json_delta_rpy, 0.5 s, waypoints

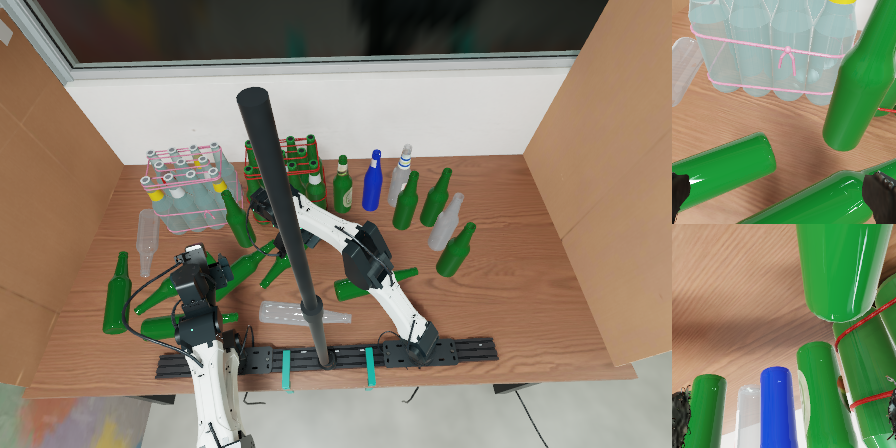R 345 41 157, 37 -28 -88, 70 71 7, 91. L 215 319 212, 86 28 -43, 30 -95 -1, 90. Camera -200 -23 1008, 55 -1 -84, -4 -100 -1

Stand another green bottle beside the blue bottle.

{"right": {"position": {"x": -16.0, "y": 46.8, "z": -10.0}, "rotation": {"roll": 9.5, "pitch": 6.4, "yaw": 7.4}}, "left": {"position": {"x": -0.2, "y": -0.8, "z": -0.1}, "rotation": {"roll": -0.1, "pitch": 0.0, "yaw": -0.2}, "grip": 0.99}}
